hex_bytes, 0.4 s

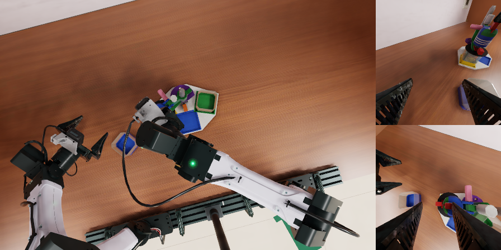R -100 707 48, -48 76 44, 72 6 69, 54. L -291 780 26, 52 39 77, 84 -3 -55, 93. Camera 888, 0 100 4, 100 0 0

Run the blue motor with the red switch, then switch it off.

80084D80D7D180080D6A3800800800800800800005
